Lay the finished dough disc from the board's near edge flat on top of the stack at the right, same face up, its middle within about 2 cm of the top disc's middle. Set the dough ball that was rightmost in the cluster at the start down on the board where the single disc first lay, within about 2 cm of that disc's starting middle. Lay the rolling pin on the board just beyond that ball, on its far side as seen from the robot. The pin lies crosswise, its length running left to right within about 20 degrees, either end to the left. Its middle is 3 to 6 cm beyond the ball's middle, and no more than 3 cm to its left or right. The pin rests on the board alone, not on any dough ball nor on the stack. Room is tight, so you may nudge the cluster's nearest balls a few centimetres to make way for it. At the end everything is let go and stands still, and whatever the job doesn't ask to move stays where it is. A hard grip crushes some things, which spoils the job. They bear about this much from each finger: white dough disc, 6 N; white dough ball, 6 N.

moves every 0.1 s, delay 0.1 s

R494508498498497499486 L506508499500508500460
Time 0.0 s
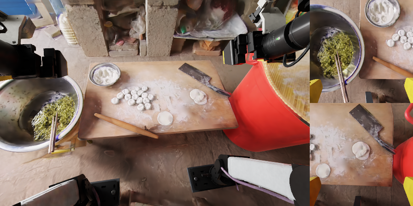C560 R568571330493588547599501513094 L436573312494589545599499515094

R487517497496495498486 L513515499500516500460
R479528494493492497493 L517519498500521500466
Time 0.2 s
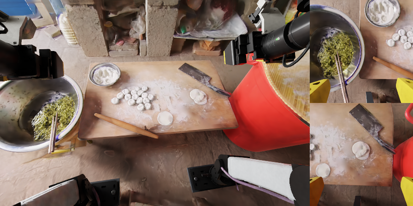C560 R568571330493588546599501513088 L436574312494589545599500515076

R474532493493490496500 L519515498502522500486
R474531493494490496500 L519510499503522500493
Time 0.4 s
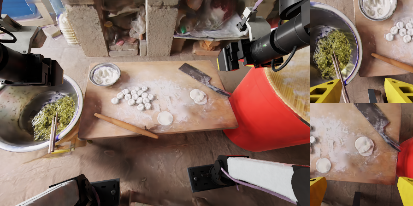C560 R564578329492591540598500520081 L438579311498591542600500504045

R475530493495490495500 L518509500503522500500
R476530494495490495500 L519510500503522500500
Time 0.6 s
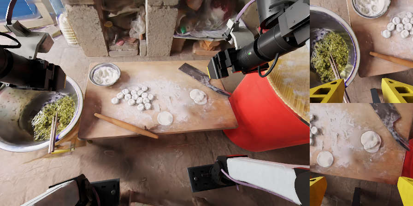C560 R559584327491594534596499527081 L439581311502590543600500495042

R475530494494490495500 L519511500503521499500
R482521496496494497500 L517507499503517499500
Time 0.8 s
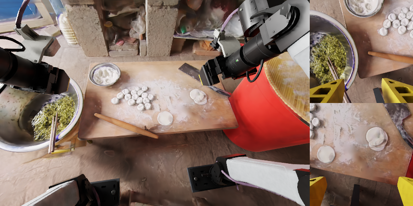C560 R555588326491595531595498532081 L441583311505591542599500488042

R482524497495494497500 L517506499503517499500
R480529496494493496500 L518507499503518499500
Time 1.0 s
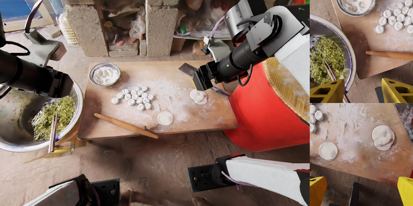C560 R551592325491596527593498538081 L443586310508591541598500480042

R475536494492491495500 L519511498502520499500
R480529495493493496500 L516508498502516498500
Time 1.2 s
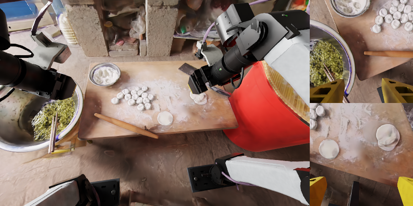C560 R547597324492597523590497543081 L445588310511591541596501471042

R482528497494493497500 L517507498503516498500
R481529496494493496500 L518508498503517498500
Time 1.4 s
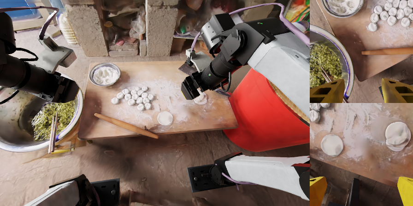C560 R543602323493598519588497548081 L446590310514591540594501465042

R476535493492490495500 L520511497502520498500
R481529494493492496500 L517507497502516498500
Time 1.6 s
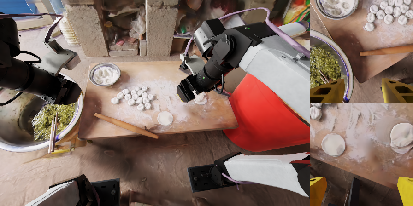C560 R541605323494598517586497550081 L447591310516591539592501460042

R482530495493493496500 L517507498502517498500
R481531495493492496500 L518509498502517498500
